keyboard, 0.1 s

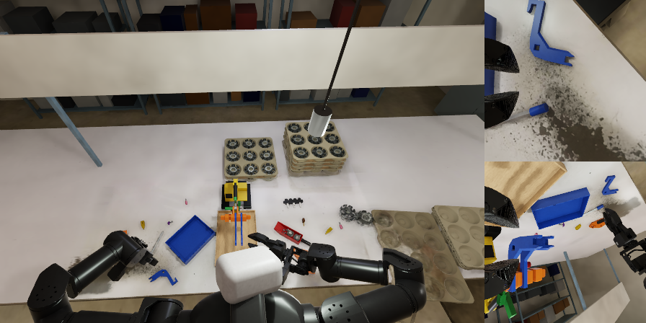R 34 1044 408, -87 22 45, -2 -91 42, 44. L -437 1190 369, 5 99 13, -80 -4 60, 25. Camera 1258, 0 77 64, 100 0 0

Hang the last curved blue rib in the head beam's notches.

L> d4 f6 s14 k2 e3 j1
